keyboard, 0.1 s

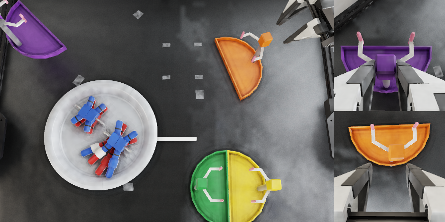R 246 641 360, -55 83 -11, -28 -6 96, 37. L -336 607 368, 55 64 54, 70 0 -72, 20. Camera 802, 0 96 28, 100 0 0

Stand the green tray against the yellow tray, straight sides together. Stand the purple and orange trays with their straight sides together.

R> f2 w1 k1 q1 l1 L> x20
